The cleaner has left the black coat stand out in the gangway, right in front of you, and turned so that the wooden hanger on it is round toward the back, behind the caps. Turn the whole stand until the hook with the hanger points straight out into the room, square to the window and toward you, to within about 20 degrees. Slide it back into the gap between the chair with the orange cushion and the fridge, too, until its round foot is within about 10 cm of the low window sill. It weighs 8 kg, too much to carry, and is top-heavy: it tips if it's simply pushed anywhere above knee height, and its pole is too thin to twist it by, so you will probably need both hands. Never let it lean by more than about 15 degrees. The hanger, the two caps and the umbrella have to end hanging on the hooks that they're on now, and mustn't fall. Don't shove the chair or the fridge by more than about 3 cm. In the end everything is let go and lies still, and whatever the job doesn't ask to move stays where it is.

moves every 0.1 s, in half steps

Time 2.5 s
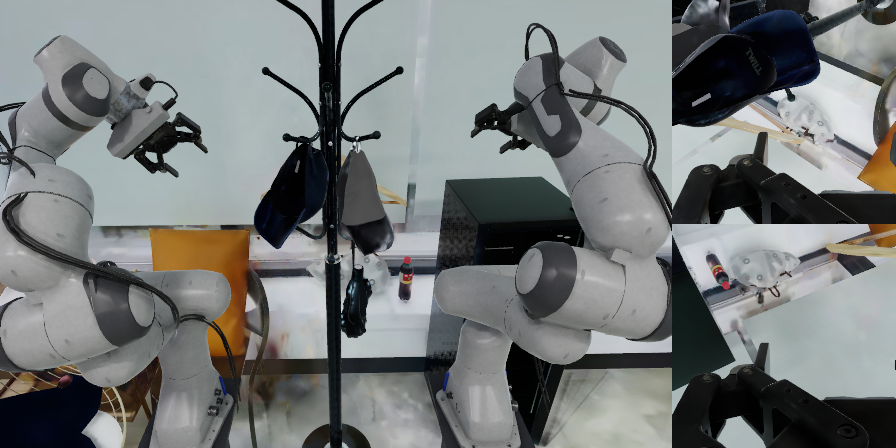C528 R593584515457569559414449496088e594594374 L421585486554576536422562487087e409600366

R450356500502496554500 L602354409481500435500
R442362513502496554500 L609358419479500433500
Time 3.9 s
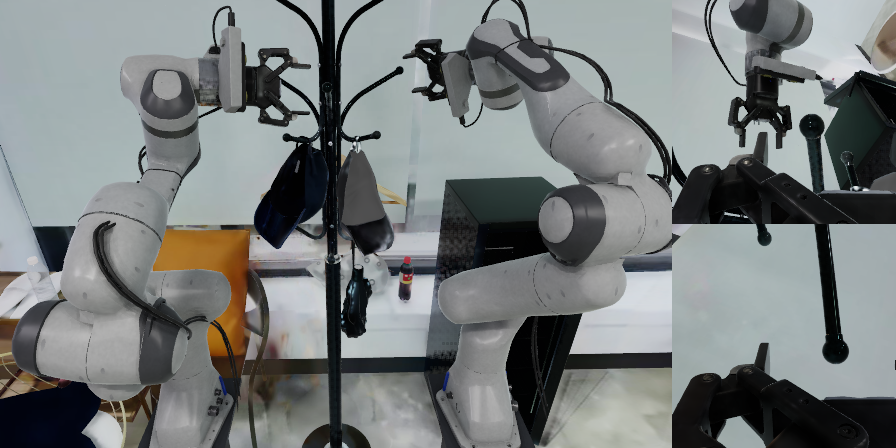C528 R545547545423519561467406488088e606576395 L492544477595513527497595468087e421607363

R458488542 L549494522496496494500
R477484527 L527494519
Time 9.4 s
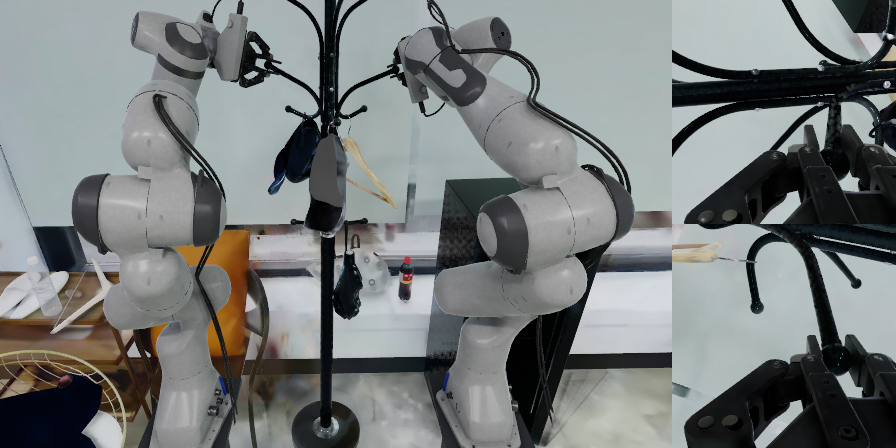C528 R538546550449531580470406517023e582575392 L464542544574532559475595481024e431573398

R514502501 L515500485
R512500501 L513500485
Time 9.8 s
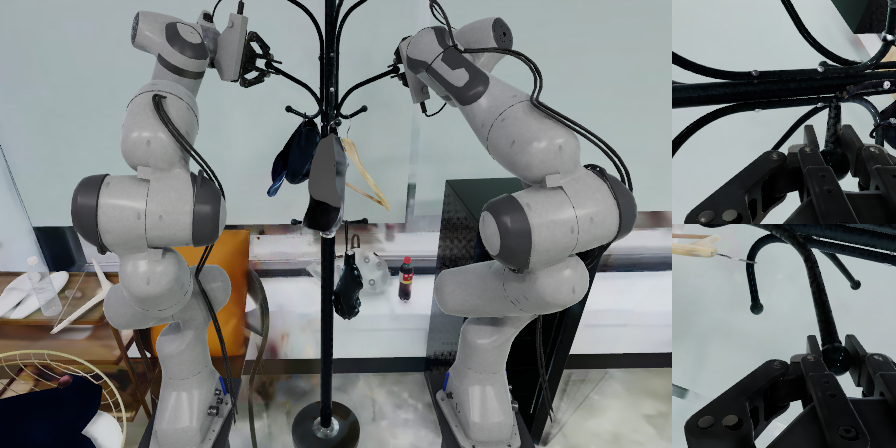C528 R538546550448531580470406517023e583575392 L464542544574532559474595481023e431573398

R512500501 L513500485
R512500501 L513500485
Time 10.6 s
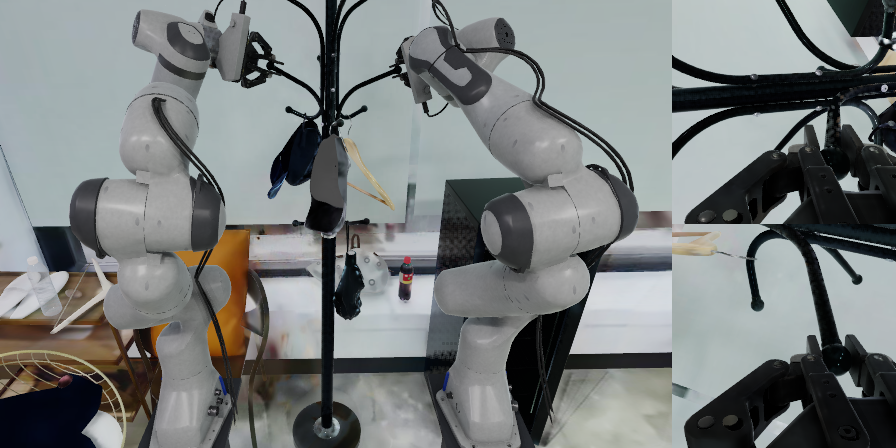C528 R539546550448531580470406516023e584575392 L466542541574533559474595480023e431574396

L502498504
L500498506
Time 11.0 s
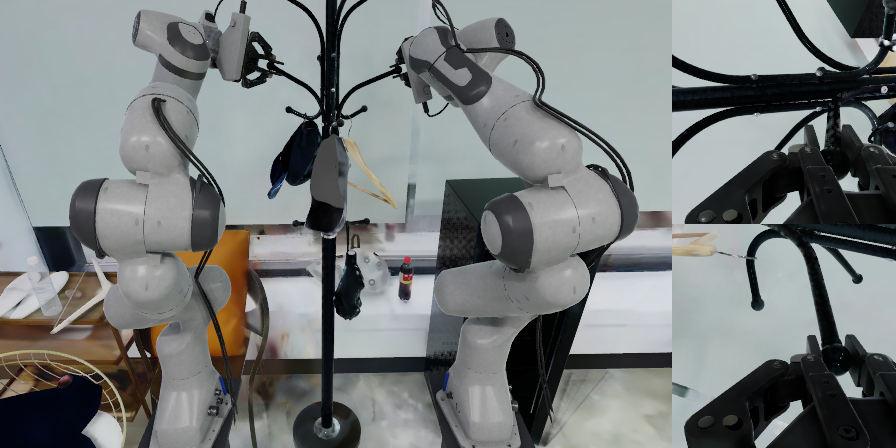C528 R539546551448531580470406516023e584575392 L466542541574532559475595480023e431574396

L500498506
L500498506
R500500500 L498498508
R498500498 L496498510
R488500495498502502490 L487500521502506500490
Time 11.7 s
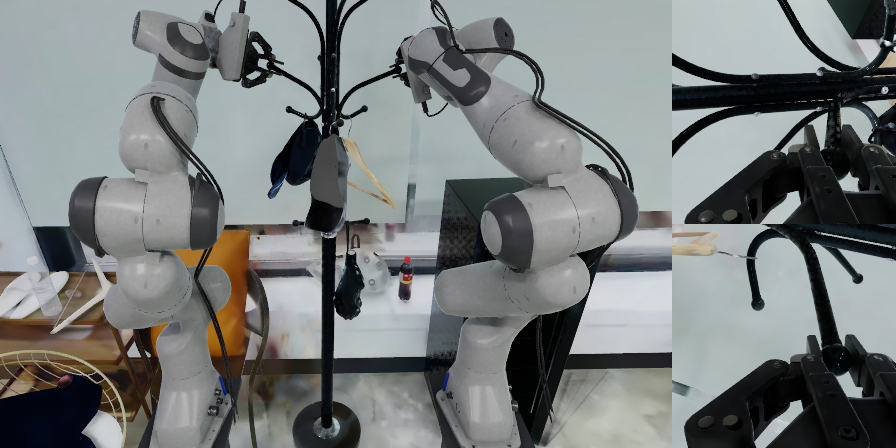C528 R539546551449531580470406517023e584575392 L465542542575532558475595480023e430573397

R449500476492504504490 L449500566502532500490
R435500471490504506490 L442502585502540500490
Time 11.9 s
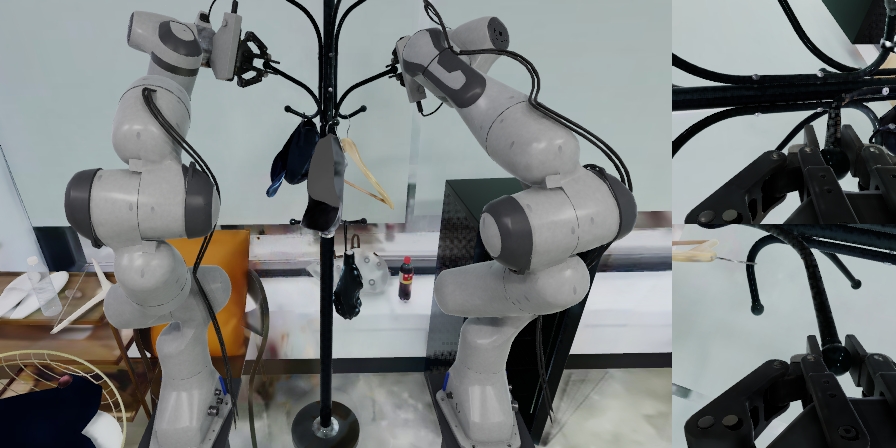C528 R535546549449531580471406518023e583576392 L462542545578531554475595481023e427570402

R430500467488504507490 L442502595502544500490
R426500467488506509490 L446502602502546500490
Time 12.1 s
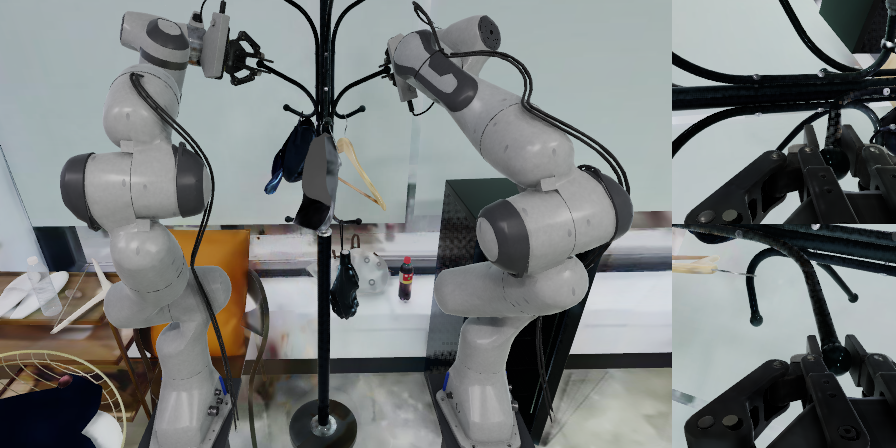C528 R532545548450532580473406520023e582576392 L458542549582531548474595483024e423567408

R425502469488506509490 L451504604502548502490
R413502470488506509490 L448506602504548502490
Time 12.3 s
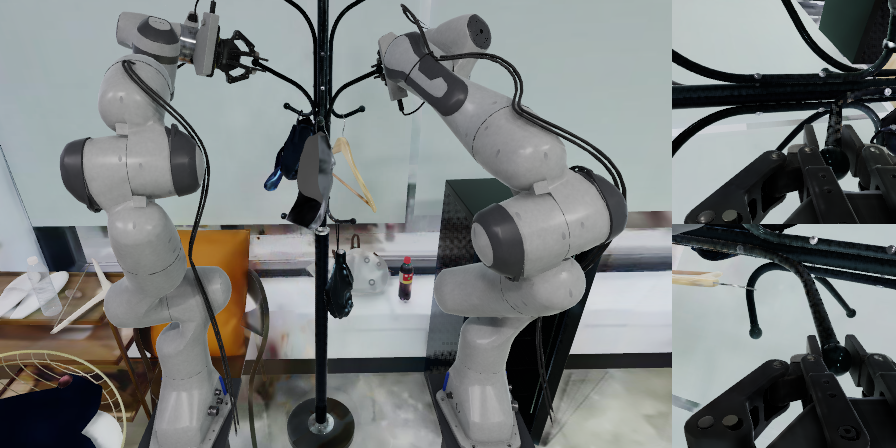C528 R525545546450532581476406523023e579577391 L453542557588530537474595485024e417563422

R403502468488504509490 L444508599504548502490
R395502471488504509490 L442510593506546502490
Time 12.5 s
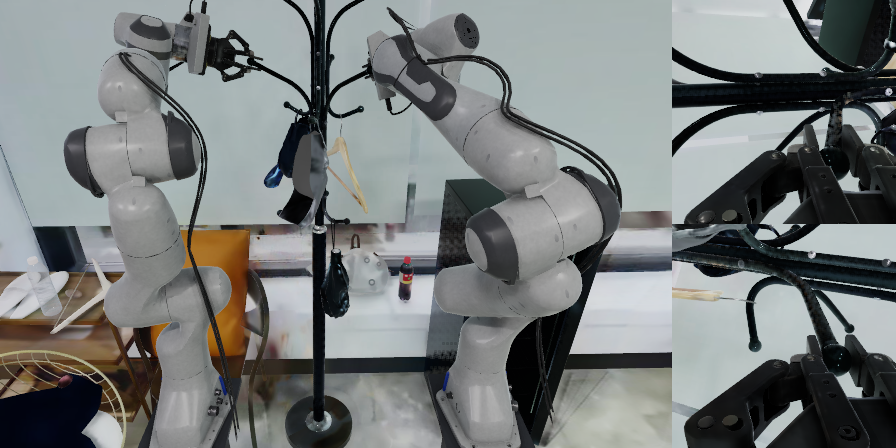C528 R519545544451533581478406525023e576577391 L449542563591529528473596488024e412561434

R391502473488504509490 L442512589506546502490
R403502478490504508490 L453512580506540502490
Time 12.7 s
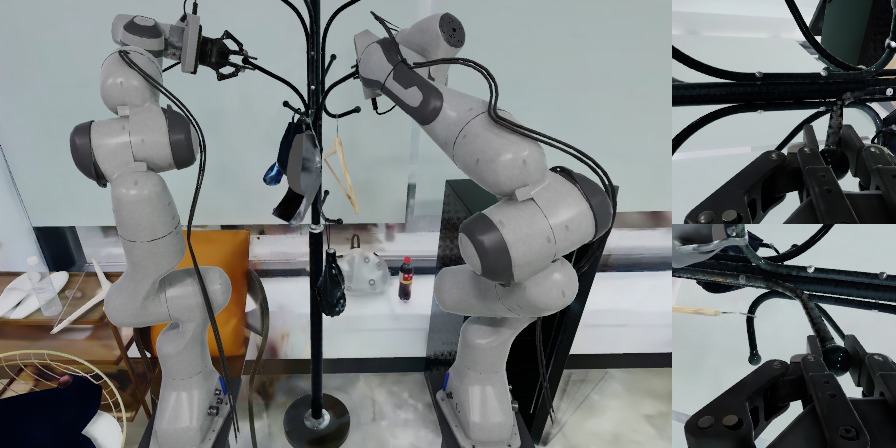C528 R512545543451533580480406527023e574578391 L444542569594528519473596490024e408562446

R417502486492504508490 L465512572508536504490
R442502493494502506490 L480510553508528504490
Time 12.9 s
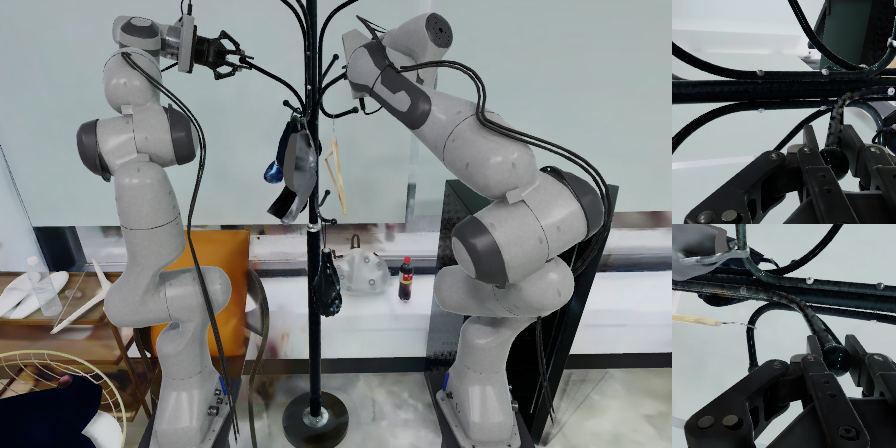C528 R506545542451533581482406528023e572578391 L442543574595527513474596492024e404564456

R458502496494502504490 L488510537508522506490
R472502497 L493510522506514506490
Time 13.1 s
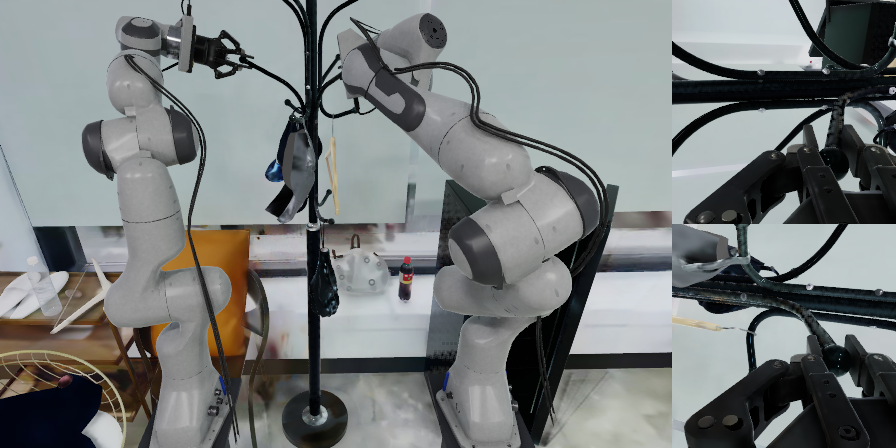C528 R504545541451533581483406529023e570578391 L441543577596527509474596494025e403566463

R478502499 L492510510506508506490
R484502499 L494510504506506506490
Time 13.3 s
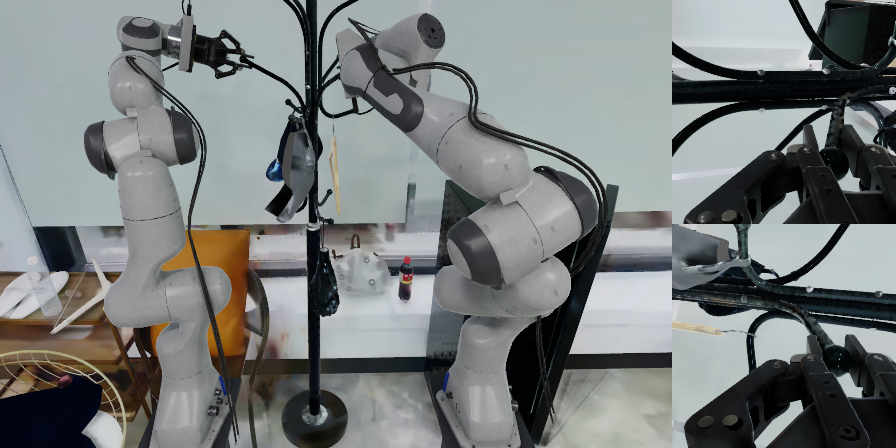C528 R504545541452533581484406529023e570578391 L441543577596527507474596494025e402567465

R486502499 L494510502506504506490
R486502499 L494510500506504506490
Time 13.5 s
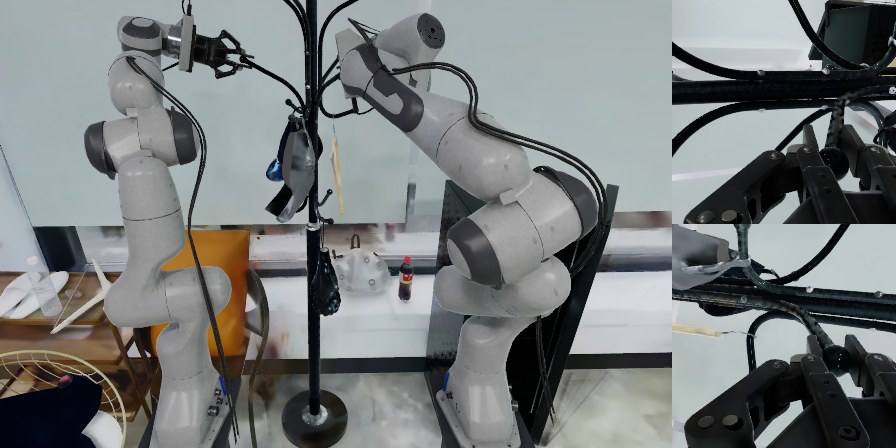C528 R504545541452533581484406529023e570578391 L441543578596527507474596495025e402567465

R486502499 L494510500506504506490
R486502499 L494510500506504506490
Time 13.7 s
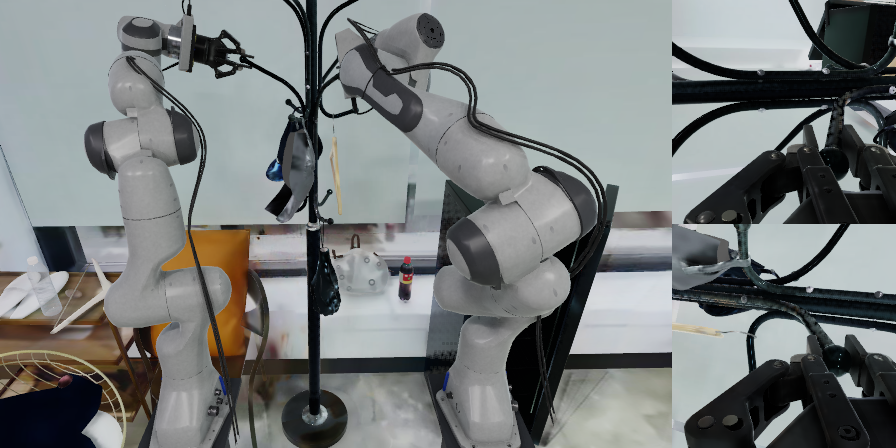C528 R504545541452533581484406529023e570578391 L441543578596527507474596495025e402567465

R486502499 L494510498506504506490
R488502499 L496510498506504506490
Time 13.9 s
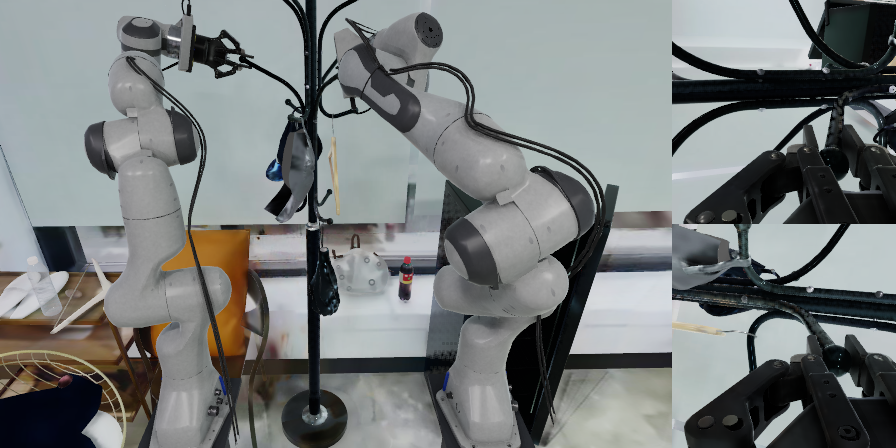C528 R503545542452534581484406529023e569578391 L441543578596527507474596495025e402567466

R490502496 L496510496506504506490
R494502496 L498510494506504506490
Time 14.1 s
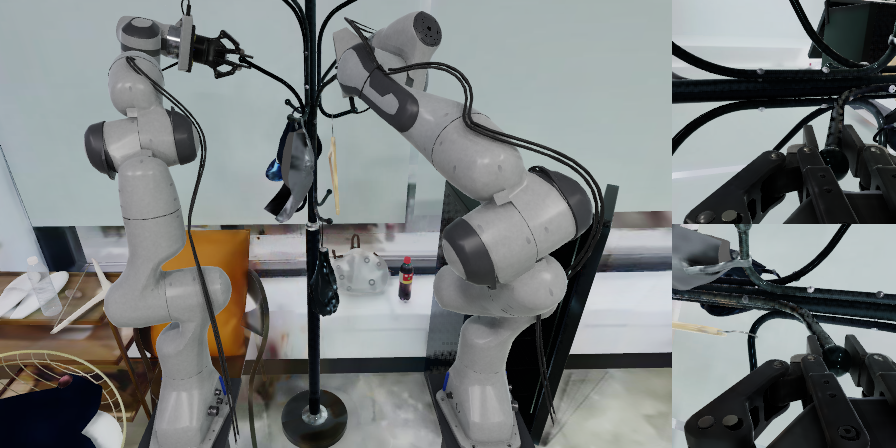C528 R503545542452534581484406530023e568578391 L440543578596527508474596495025e402567466

R494502496 L500510494506506506490
R496502496 L500510494506506506490
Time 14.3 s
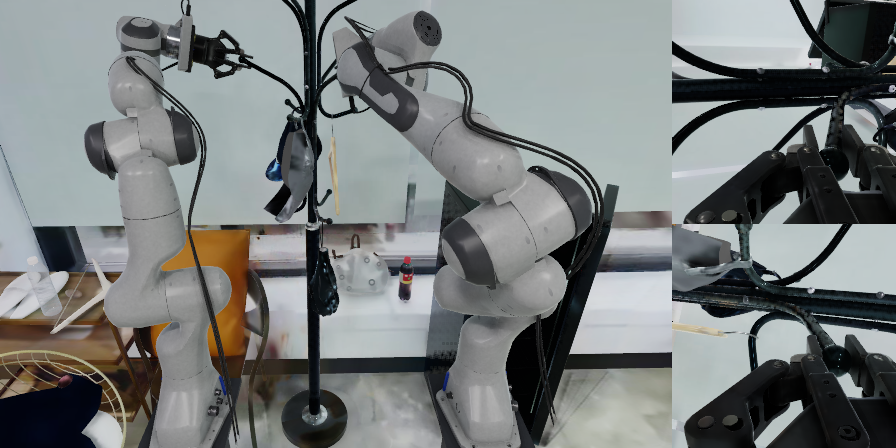C528 R503545541452534581484406530023e568578391 L440543578596527508474596495025e402567466

R496502498 L500510494506506506490
L502510494506506506490
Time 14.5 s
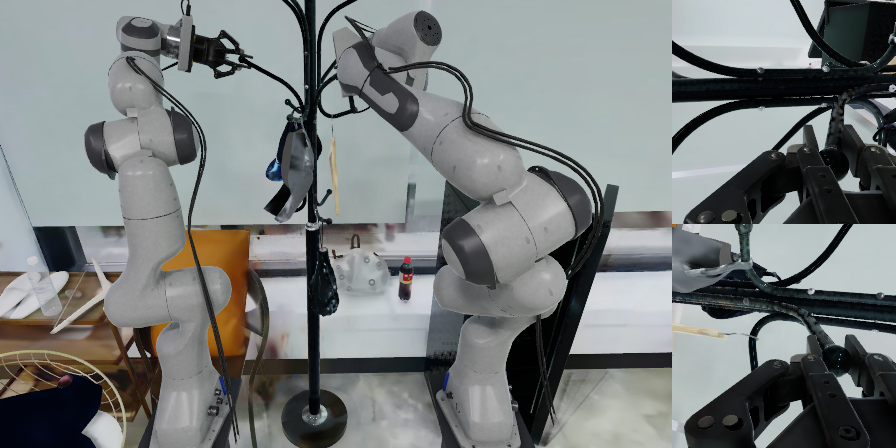C528 R502545541452534580484406531023e568578391 L440543578596527508474596495025e402567466

L502510494506506506490
L502510492506506506490
R490504492 L491512484506506506490
R481504487 L483512477506506506490
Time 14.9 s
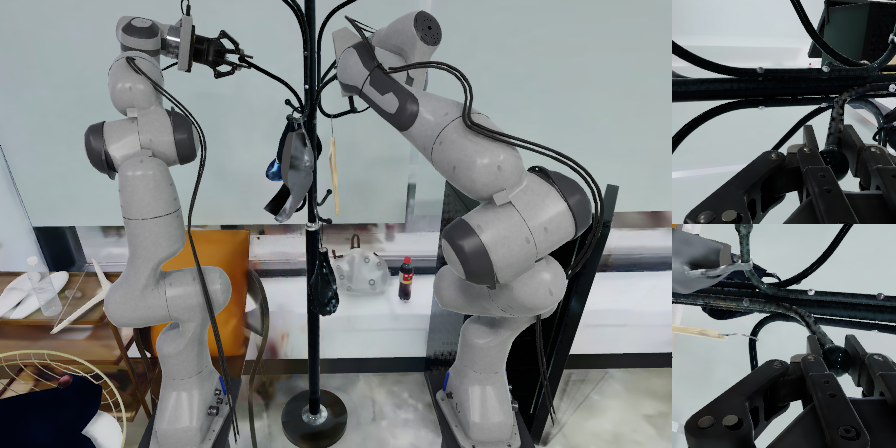C528 R502545541451534580484406531023e568578391 L440543578596527508473596495025e401567466

R465506476 L466516461506506506490
R454508466 L454518446506506506490
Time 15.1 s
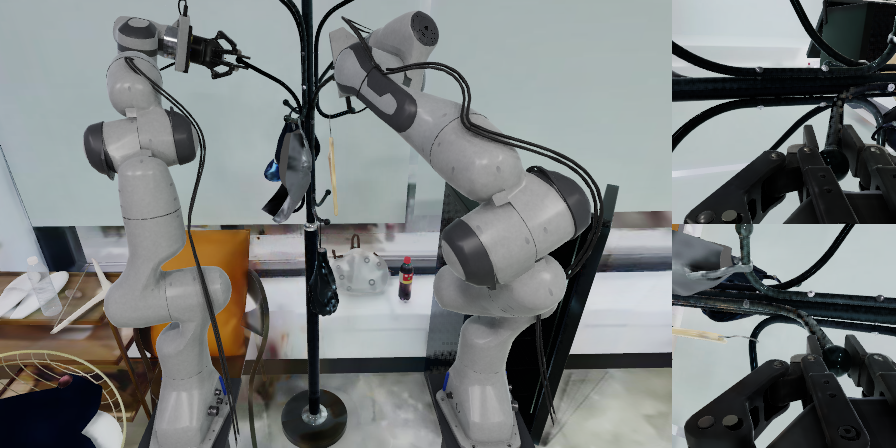C528 R499545540451535580484406531023e568579391 L437543578596527508473596495024e401567466

R456508464 L453518442504506506490
R465508468 L461516440504506504490
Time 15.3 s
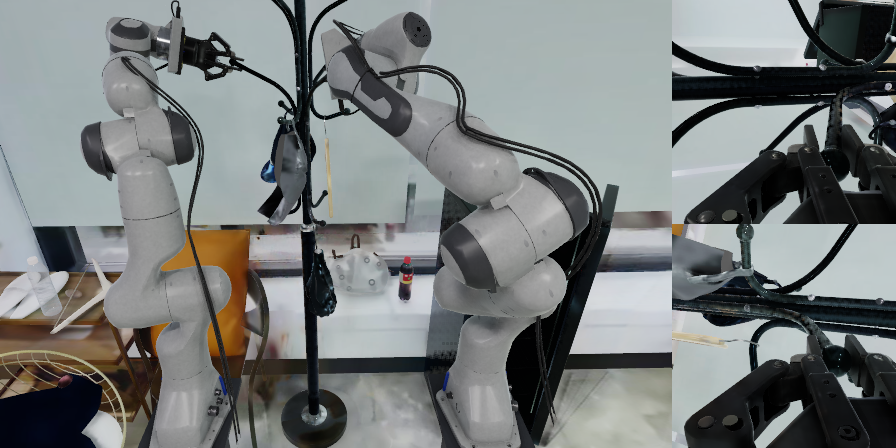C528 R494546537450535579483406530023e567579390 L433544576596528508472596495024e400567465

R485506479502504500521 L480512449504504504519
R502504490502504500521 L494510458504504504519
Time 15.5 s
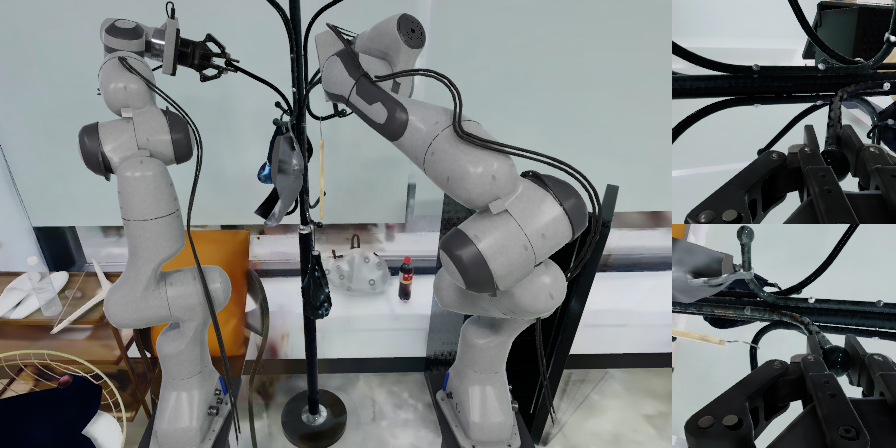C528 R491546535449535579483406530027e567580390 L431545574596528508472596495027e400567464

R512502499502504500521 L502508464504504504519
R518504503500506500512 L503504468506504504513
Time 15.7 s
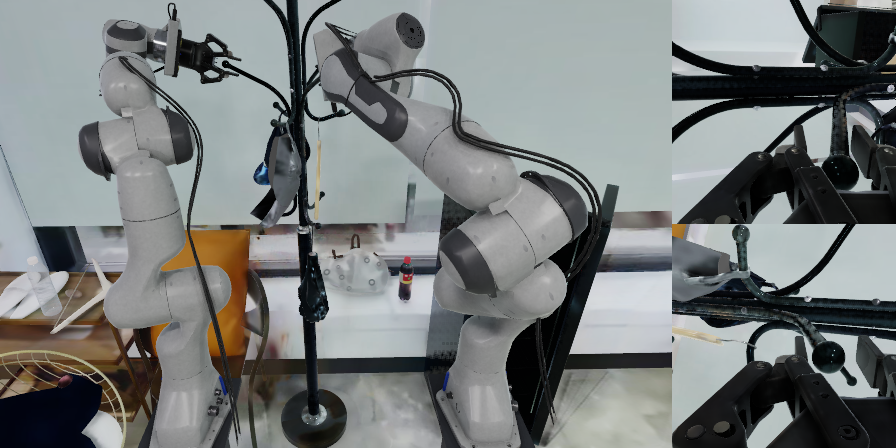C528 R491545534449534579483406530042e567580390 L433545573596528506473596495040e400566463

R520508505500506500500 L493502470506502504500
R522510507500506498500 L481502473506500504500
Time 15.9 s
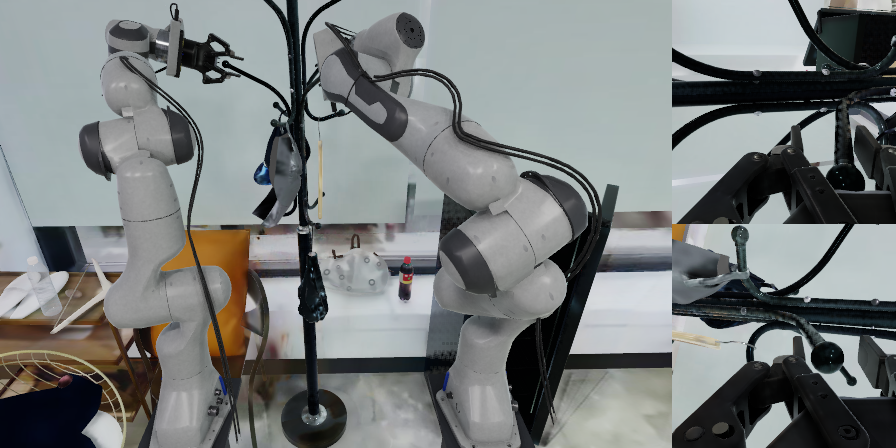C528 R491545534448534579484406530043e567580390 L434545573596528505473596496043e401566463

R522510507500506498500 L479502475504498504500
R520510505500506498500 L479504479
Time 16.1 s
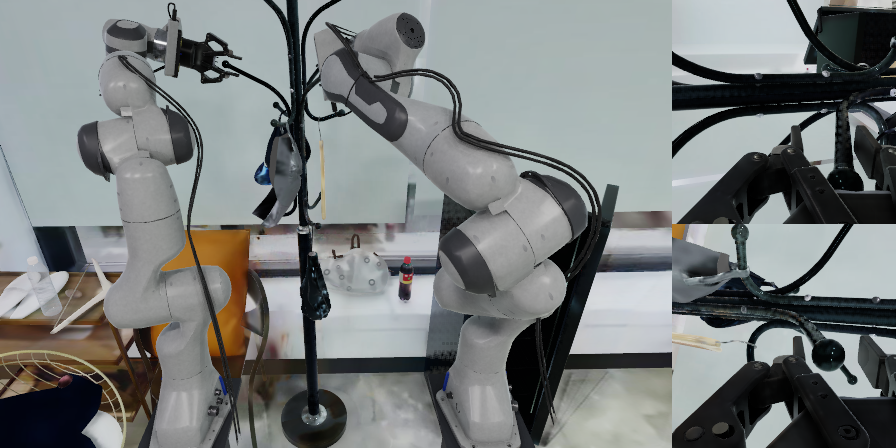C528 R491546535449534579484406530043e566580390 L433545571596528506473596497043e401566461

R518510503 L485506485
R514506499 L492508490
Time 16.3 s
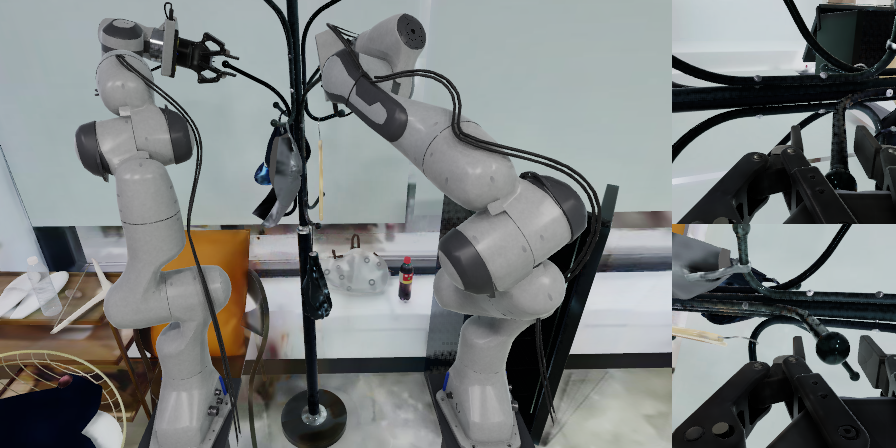C528 R492546535450534579484406531043e566580389 L431545570596528507472596498043e401565459

R510504498 L498508496
R506502498 L502506502
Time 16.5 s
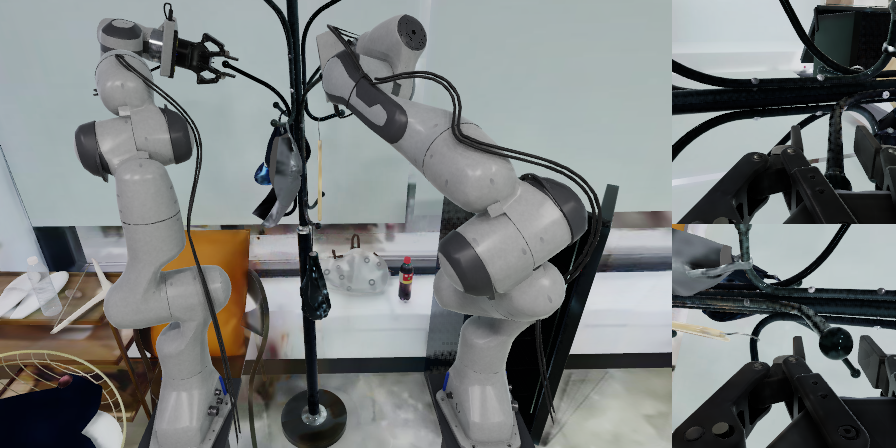C528 R493546535451534580484406531043e566581389 L431545569596529507471596497043e401565459

L502504504
R516496501502498500540 L495498488498498500540
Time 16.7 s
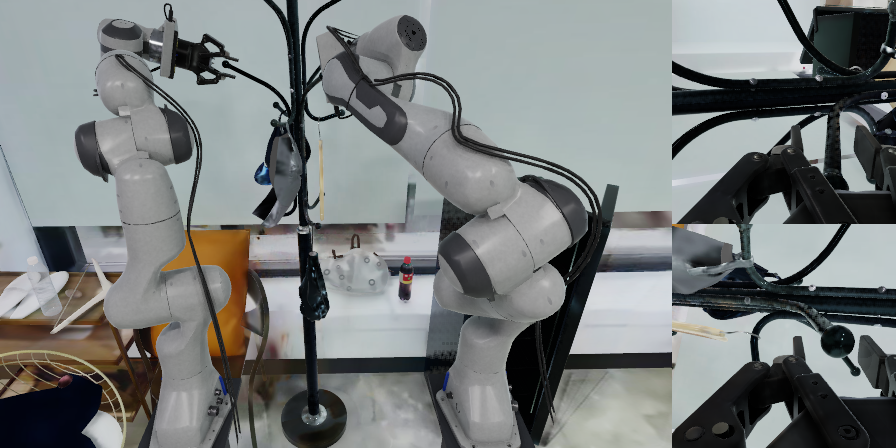C528 R494547535451534580484406530044e566581388 L431546569595529507471596497044e401565459

R532492505504494500540 L489494472498494498540
R557488524510486500540 L491488440496484496540
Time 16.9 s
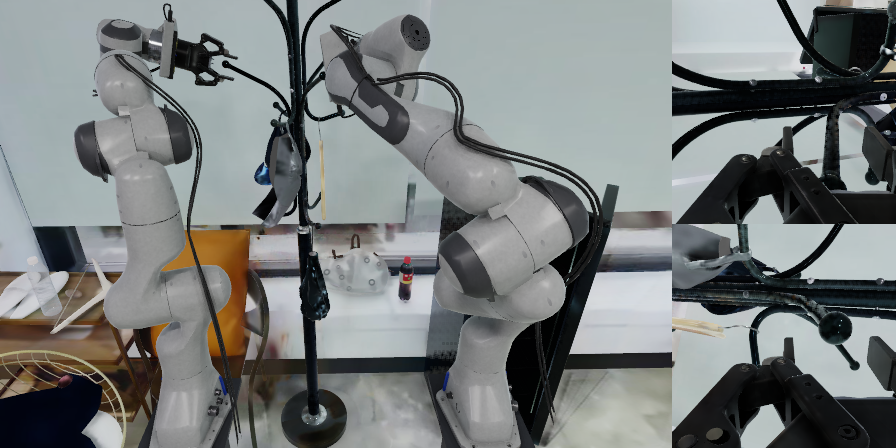C528 R497546536452534581484406530060e567581388 L431546568596529507472596497059e402564457

R572488539514478499533 L496484412496474494533
R572490579520466499523 L527482383492460490524
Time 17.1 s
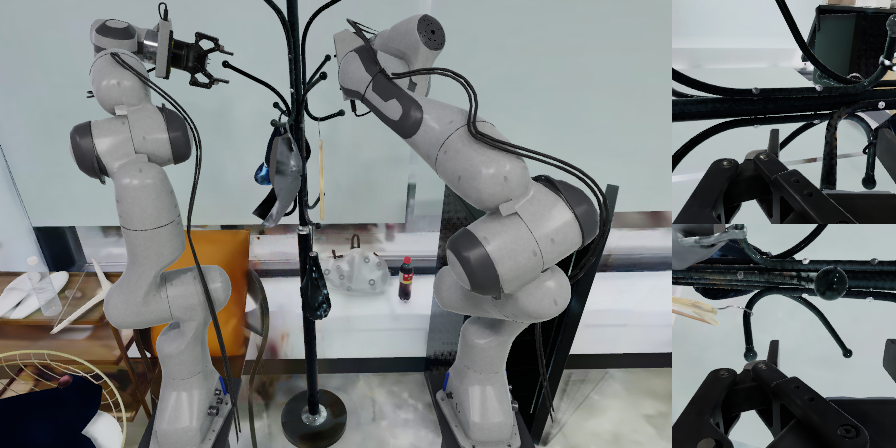C528 R505544538450531581483405526079e571580389 L430544563595528511473596495076e404563450

R563494617524456501513 L556484365489446486515
R541502656526452501500 L590492360487438485507
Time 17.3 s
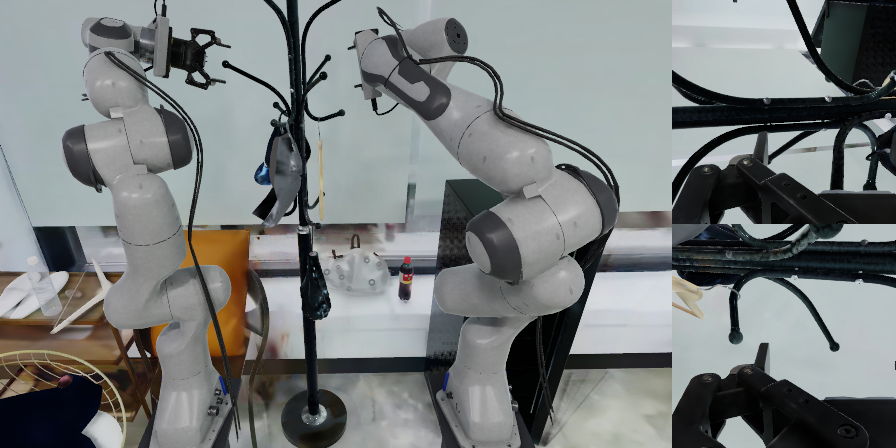C528 R512542544443526578481403518088e579575393 L433541554594526521476597491087e410562435

R520510681526450501500 L614506361485434483500
R495510696528452499500 L629518374483434483500
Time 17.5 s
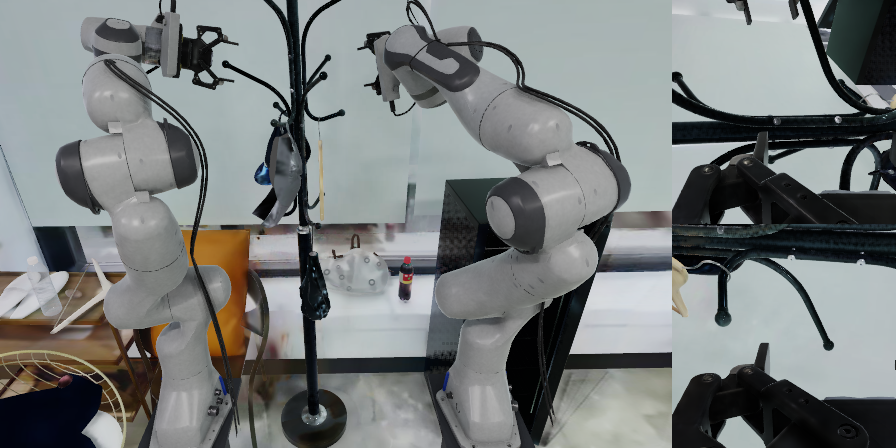C528 R518544556434522572480403511088e588569404 L442539544591524534480597485087e418564416

R477500701530454499500 L631526390485434481500
R459494702532456499500 L632526410485434479500
